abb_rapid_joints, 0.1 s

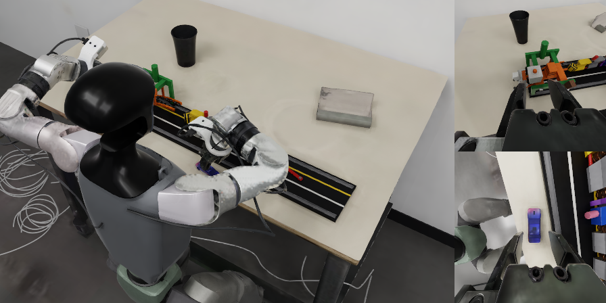R joints -74 -30 62 -5 61 74 17, 261 10 44, 7 34 -94, 98 -19 0, 41. L joints 23 89 35 3 -74 44 -25, 293 352 154, 78 -11 -61, -14 -99 0, 34. Camera -354 -464 923, 56 39 -73, 57 -82 0
T_ROB_R: MoveAbsJ [-73.8,-29.9,62.0,-4.7,61.1,73.6,17.0], vmax, fine, tool0;
T_ROB_R: g_MoveTo 40.9;
T_ROB_L: MoveAbsJ [22.7,88.9,34.9,2.9,-73.6,44.0,-24.5], vmax, fine, tool0;
T_ROB_L: g_MoveTo 34.5;

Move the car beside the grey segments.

T_ROB_R: MoveAbsJ [-74.6,-30.6,63.5,-4.4,63.4,72.2,15.7], vmax, fine, tool0;
T_ROB_R: g_MoveTo 41.3;
T_ROB_L: MoveAbsJ [27.9,84.7,43.3,1.9,-67.4,44.8,-30.3], vmax, fine, tool0;
T_ROB_L: g_MoveTo 34.8;
